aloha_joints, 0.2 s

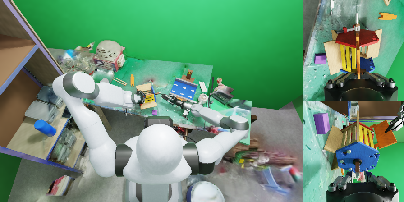R joints -8 40 -67 75 -38 22 40, 543 -78 96, 47 88 -1, 0 2 100, 29. L joints -77 -71 129 -123 89 -5 15, 486 51 194, 54 -33 -77, 84 20 51, 6. Camera -128 30 1247, 48 -2 -88, -2 -100 1
[-1.344, -1.244, 2.255, -2.146, 1.556, -0.091, 0.255, 0.07, -0.140, 0.696, -1.174, 1.309, -0.659, 0.378, 0.705, 0.32]

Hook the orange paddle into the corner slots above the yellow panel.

[-1.344, -1.244, 2.255, -2.146, 1.556, -0.091, 0.255, 0.00, -0.139, 0.734, -1.170, 1.289, -0.639, 0.381, 0.694, 0.31]
